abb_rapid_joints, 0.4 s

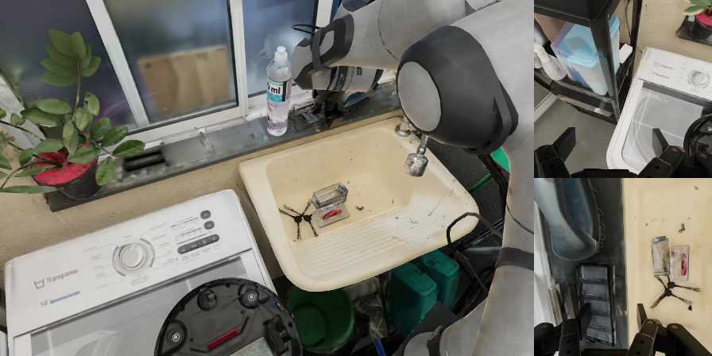R joints 1 26 -27 -114 23 145 71, 590 -597 320, 15 -3 -99, -91 38 -15, 58. L joints 4 -64 6 -160 1 127 7, 355 379 613, 52 -1 -86, -1 -100 1, 88. Camera 148 0 994, 46 -40 -79, -66 -75 0
T_ROB_R: MoveAbsJ [1.1,26.1,-26.7,-114.3,23.2,144.8,71.0], vmax, fine, tool0;
T_ROB_R: g_MoveTo 57.8;
T_ROB_L: MoveAbsJ [3.9,-64.2,5.6,-160.4,0.9,126.8,7.0], vmax, fine, tool0;
T_ROB_L: g_MoveTo 88.4;

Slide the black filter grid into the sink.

T_ROB_R: MoveAbsJ [0.6,31.0,-27.3,-108.5,21.7,139.6,72.5], vmax, fine, tool0;
